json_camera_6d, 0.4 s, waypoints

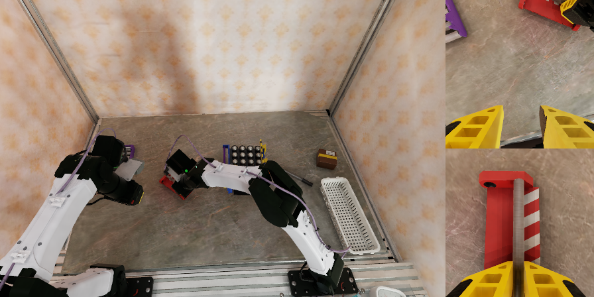R -156 143 904, -39 30 87, 60 -64 49, 9. L -279 141 717, 5 41 91, 96 22 -16, 33. Camera 833, 2 -62 -78
{"right": {"position": [-0.156, 0.143, 0.904], "rotation": [-0.699, -0.712, -0.073, 0.598, -0.637, 0.486], "gripper": 0.009}, "left": {"position": [-0.279, 0.141, 0.717], "rotation": [0.266, -0.885, 0.382, 0.962, 0.221, -0.157], "gripper": 0.033}}

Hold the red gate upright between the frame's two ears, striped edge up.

{"right": {"position": [-0.151, 0.127, 0.881], "rotation": [-0.694, -0.715, -0.084, 0.599, -0.638, 0.485], "gripper": 0.000}, "left": {"position": [-0.279, 0.141, 0.717], "rotation": [0.266, -0.885, 0.382, 0.962, 0.221, -0.158], "gripper": 0.033}}
